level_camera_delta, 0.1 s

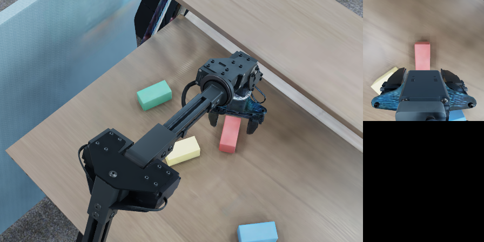R 89 750 418, 0 100 -1, 97 -1 -24, 53. Camera 836, 0 87 49, 100 0 0

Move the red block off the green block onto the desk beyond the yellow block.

done
